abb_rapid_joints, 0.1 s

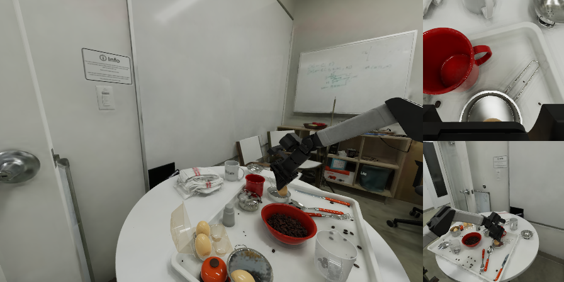R joints -17 157 123 -23 -4 -6, 573 -164 62, 54 -9 -83, -17 -99 -1, 40. Camera 408 533 426, 62 -75 -24, -77 -64 1
MoveAbsJ [-16.7,156.9,123.0,-23.0,-4.0,-5.5], vmax, fine, tool0;
g_MoveTo 40.4;

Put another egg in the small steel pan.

MoveAbsJ [-16.6,157.1,122.0,-20.2,-4.0,-5.4], vmax, fine, tool0;
g_MoveTo 34.4;
